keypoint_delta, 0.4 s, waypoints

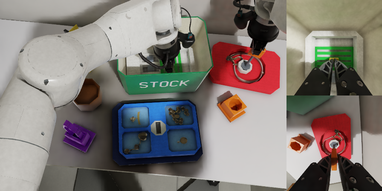R 351 670 436, 15 99 -6, 38 0 92, 13. L 87 741 436, 20 98 1, 6 0 -100, 0. Camera 787, 0 92 40, 100 0 0

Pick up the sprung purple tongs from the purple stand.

R500500500505500512495500488 L472435485489502476507500514
